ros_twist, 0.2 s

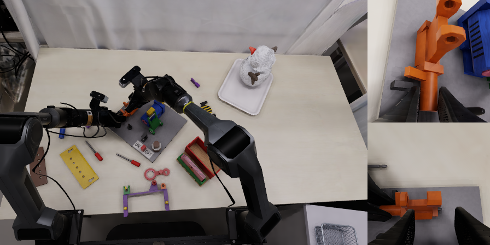R 432 87 121, 35 42 -84, 79 -61 3, 38. L 383 150 35, 33 -67 -66, -54 -71 45, 18. Camera -3 0 859, 41 -11 -91, -2 -99 11

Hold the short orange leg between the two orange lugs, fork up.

right_twist: {linear: {x: 0.002, y: 0.006, z: 0.004}, angular: {x: 0.01, y: 0.01, z: -0.02}}
right_gripper: {position: 0.038}
left_twist: {linear: {x: 0.004, y: -0.007, z: 0.000}, angular: {x: 0.00, y: 0.00, z: 0.00}}
left_gripper: {position: 0.028}
